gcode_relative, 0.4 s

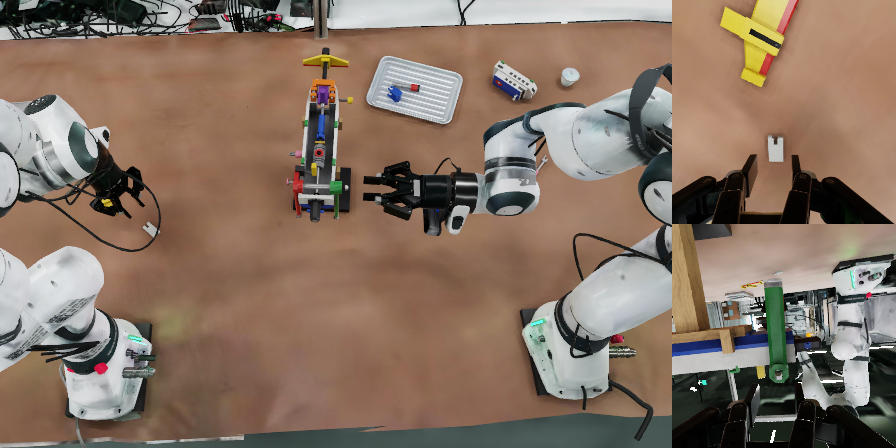R 269 -76 259, 9 100 1, -99 9 9, 39. L 337 497 79, -16 -20 -97, 75 -66 1, 38. Camera -271 20 1221, 43 -2 -90, -4 -100 0

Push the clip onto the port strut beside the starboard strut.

T1 G91 G1 X0.0 Y0.0 Z0.0 A0.0 B0.0 C0.0 S39.2
T2 G91 G1 X-1.9 Y-1.8 Z-9.1 A0.2 B0.1 C0.4 S50.0
